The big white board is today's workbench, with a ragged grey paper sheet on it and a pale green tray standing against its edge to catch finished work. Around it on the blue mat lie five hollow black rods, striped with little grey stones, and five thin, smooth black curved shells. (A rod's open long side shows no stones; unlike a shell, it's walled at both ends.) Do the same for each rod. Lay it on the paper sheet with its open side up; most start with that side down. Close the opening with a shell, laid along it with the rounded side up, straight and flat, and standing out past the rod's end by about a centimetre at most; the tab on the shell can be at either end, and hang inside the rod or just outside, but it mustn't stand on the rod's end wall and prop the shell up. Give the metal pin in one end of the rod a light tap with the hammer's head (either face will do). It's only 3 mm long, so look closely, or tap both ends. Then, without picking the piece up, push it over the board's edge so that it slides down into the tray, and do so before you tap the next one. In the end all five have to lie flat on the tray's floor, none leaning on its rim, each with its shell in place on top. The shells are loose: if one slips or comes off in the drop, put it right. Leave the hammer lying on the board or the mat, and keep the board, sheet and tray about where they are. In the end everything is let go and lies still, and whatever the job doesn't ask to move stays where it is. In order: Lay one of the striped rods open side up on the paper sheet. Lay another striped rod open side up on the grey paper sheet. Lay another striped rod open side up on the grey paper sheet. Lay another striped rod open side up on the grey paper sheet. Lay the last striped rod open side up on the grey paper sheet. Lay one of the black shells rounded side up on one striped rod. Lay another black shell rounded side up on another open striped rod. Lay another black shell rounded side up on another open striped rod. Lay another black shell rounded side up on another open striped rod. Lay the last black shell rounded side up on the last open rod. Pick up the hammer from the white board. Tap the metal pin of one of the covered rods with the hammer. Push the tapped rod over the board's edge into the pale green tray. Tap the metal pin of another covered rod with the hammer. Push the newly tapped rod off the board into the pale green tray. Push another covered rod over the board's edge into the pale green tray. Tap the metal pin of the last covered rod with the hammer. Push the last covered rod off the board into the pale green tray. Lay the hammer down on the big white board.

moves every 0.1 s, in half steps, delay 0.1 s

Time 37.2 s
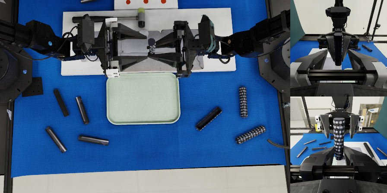C579 R504691317400501497497501600019 L501684317600501504504499400050

R484502497500498500490 L504494494
R484500497 L504492494
R484500501 L502494498
R484502501 L502494500
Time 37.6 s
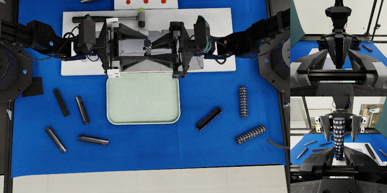C579 R501691316400501496496501600019 L502684317600501504504499400050

R488500501 L502492500
R494502502 L502494502
R498502504 L502492502
R500502506 L502492502
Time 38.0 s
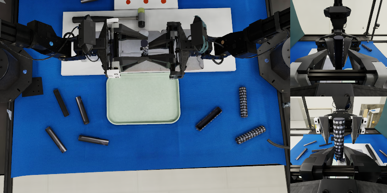C579 R499691316400501496496501600019 L502684316600501503503499400050

R500500506 L502492504
R500500506 L502492502
R500500504 L502492502
R500500506 L502494502
R500500506 L502494502
R500500506 L502490504
R500498506 L502494504
R500498506 L502494502
R500500506 L502494502
R500498506 L502494504
R500500506 L502494504
R500500506 L502492502
R500498506 L502490502
R500500506 L502492504
R500500506 L502494502
R500498506 L502494504
R500498506 L502494502
R500500506 L502494502
R500500506 L502492504
R500500506 L502494504
R500502506 L502492504
R500500506 L502492504
R500498506 L502492502
R500500506 L502494504
R500502506 L502494502
R500500506 L502498500500496498460
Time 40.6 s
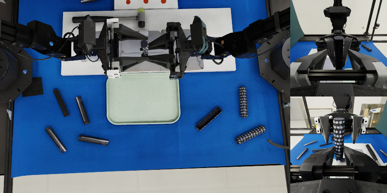C579 R499691315400501495495501600019 L502684316600501503503500400050

R500498506 L502502494500496498460
R500498506 L502502494500498498473
L502498496502500498492
L502500498502500498492
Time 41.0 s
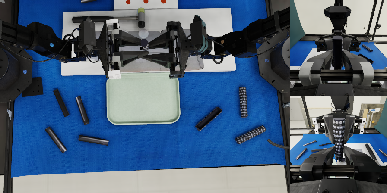C579 R499691316400501496496501600019 L502684316600501504504499400018

L502500498502500498492
L500498500
L500498502500500500490
hold
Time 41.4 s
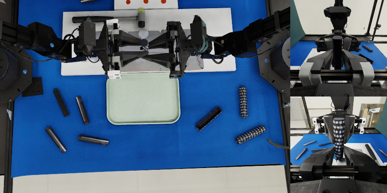C579 R499691316400501496496501600019 L502685316600500504504499400018

hold
hold
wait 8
R500498500502500502524
R500498500502500502524
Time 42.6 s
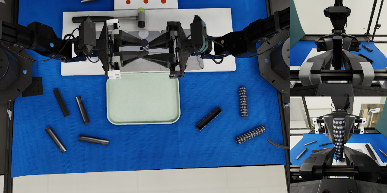C579 R499691316400501495495501600022 L502685316600501504504499400018

R500502502502500500517
R500508500
R500508500
R500508502
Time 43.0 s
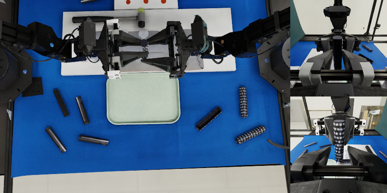C579 R499690316400499495495501600041 L502684316600501504504499400018

R500506502
R500508502
R500508504
R520506503 L482502505502498502490
R540504506 L464504508504496504490
R564512495504498492500 L457518510511498513490
R579520490507496488500 L464532508517498519490
R569522485507496486500 L474534507517500519490
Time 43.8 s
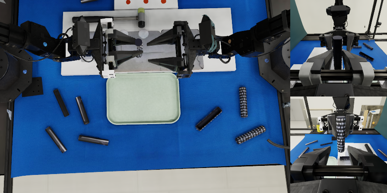C579 R504690316400500495495501600041 L498684316600502505505502400018

R561536477513494479500 L488534505519500521490
R558550467517490471500 L498534510523500525490
R542552458522486467500 L501548512527502531490
R526548455522486467500 L508554510526504533490
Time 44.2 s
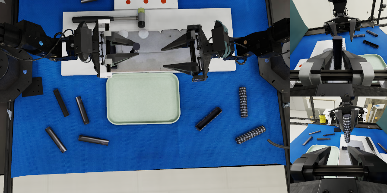C579 R515694312401512491490493599041 L496691317598516506503517402018

R522550455524484467500 L510550510527506531490
R522548455524482467500 L510548508527508531490
R524544455524482467500 L512542511527508529490
R526540457524482469500 L512542511525508531490
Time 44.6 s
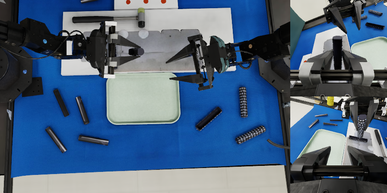C579 R518701306405529485480483597041 L497698318595532506495531405018

R530538457524480469500 L510542510523510531490
R534538462524480469500 L509538512523510529490
R536534464523478471500 L509538514523512529490
R540530464523478471500 L507538512523512531490
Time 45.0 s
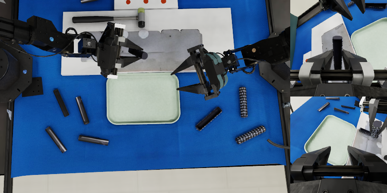C579 R524707298415549480463474589041 L498706320587549506480545413018

R544528466523478471500 L505536512523514531490
R548528468523476471500 L503534512521514531490
R551526470523476471500 L503532512521518531490
R555522473525474471500 L501534512522520533490
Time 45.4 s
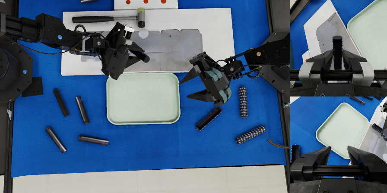C579 R531711293428565477447469579041 L498712321577564506463551422018

R557520475523472471500 L499530514521516531490
R541514484515482479500 L500520510511514523490
R543514484511484479500 L498520506507514522490
R549512484515480477500 L496522508505514526490
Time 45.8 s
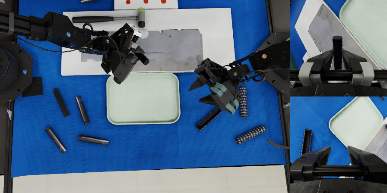C579 R539714289440577477433468566041 L498716322565575507445553435018

R561514483521474473500 L493524512510518533490
R567514485523472471500 L490522510512522533490
R569510489523470473500 L488522509512524535490
R570510493523470473500 L485520511510526533490
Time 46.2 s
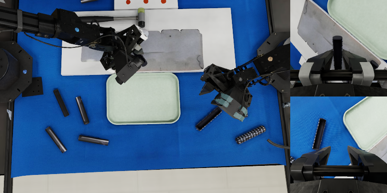C579 R548715287455587479420472553041 L496720323551586504428545447018

R570510495523470471500 L485518511510526533490
R570508499521470471500 L481514511508526532490
R570508501521470473500 L482514509506526534490
R568508505519472475500 L479510511504528534490
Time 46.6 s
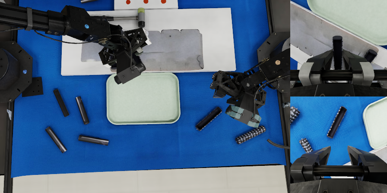C579 R558716286470594483409477536041 L494723324536593503414534461018

R566508505519472475500 L477512511504528534490
R566512511519476473500 L476510509502528532490
R565516515519476473500 L474510509500528532490
R559518515517478475500 L476510507499526530490
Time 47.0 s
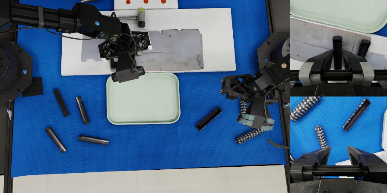C579 R570717288486599491402488518041 L489725325514599501403514482018

R555522515517480475500 L478512507499522526490
R551526516515482477500 L486514507499514518490
R547528514513484481500 L490514506498508510490
R535522514511490485500 L496508506498504504490
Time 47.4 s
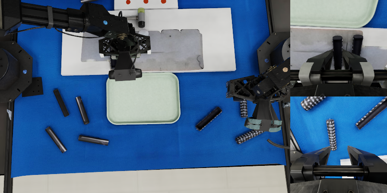C579 R576719289496600497400496506041 L486728325501600499400501494018

R530524509509492488500 L498502506
R525526511507492488500
R524524509506494490500
R522522509506496490500 L498502500
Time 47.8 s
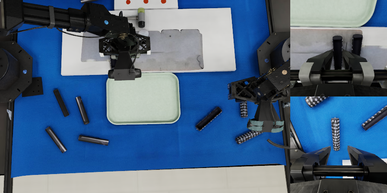C579 R578721290499600499400499502041 L486728326500600499400500495018

R522524509506496490500 L498504500500498502490
R520520509504498492500
R518516509504498492500
R514508507504498494500
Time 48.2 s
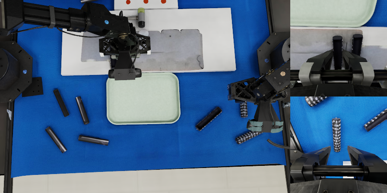C579 R579723290500600499400500502041 L486729326500600499400500495018

R510504506502498496500 L496504498
R506502504
R510504506
R510504506 L498504498
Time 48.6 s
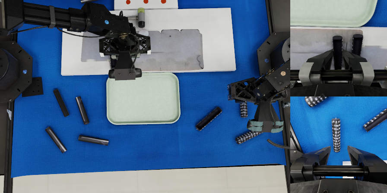C579 R579722290499600499400499501041 L486729326500600499400500495018

R510506506
R510504504 L496504500
R510504504 L498502500
R510506506 L496504500
R510506506 L496504498
R510504504 L498502498
R510506506
R508504504
R508504504
R510506506
R510506506
R510506504
R510506506504500494500
R508504504
R508504504
R510506506504500494500
R510506506
R510504504
R512506505502500494500
R510506504
R512506507504500494500
R510504504
R512506507504498494500
R515518511504500492500 L498502500500500500516
R519532515504500490500 L498500500500500500516
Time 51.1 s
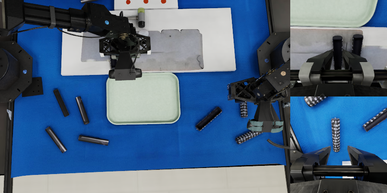C579 R578722290499600499400499501041 L486729326500600499400500495018

R523540517504500490500 L500498500500500500512
R525544519506498490500
R525542519506498490500 L500496500
R523540519506498490500 L502496500
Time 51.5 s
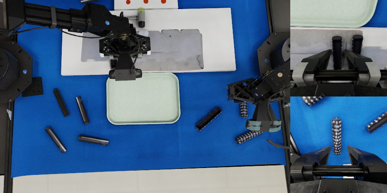C579 R579727290499600499400499501041 L486729326499600499400499495033

R521534517504500490500 L506476504500502496500
R521532515504500490500 L510452510500502492500
R519528515504500492500 L511442515500502492500
R519526515504500492500 L513438517500500492500
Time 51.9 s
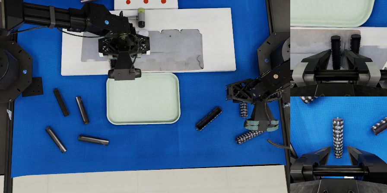C579 R580732291500600500400500501041 L485727326498600499400498495033

R519520513504500492500 L511444523502500494500
R519514513506500492500 L509450524502500494500
R519512513506498492500 L511458521502500492500
R514506509504498494500 L509462520500502492500
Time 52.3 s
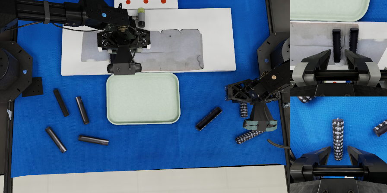C579 R580733291500600500400500501041 L485721328498600499400498494033

R510502504 L509466520500502494500
R508502504502498496500 L509466520502500494500
R508502502 L509470516502500494500
R510502504 L510474510502502492500
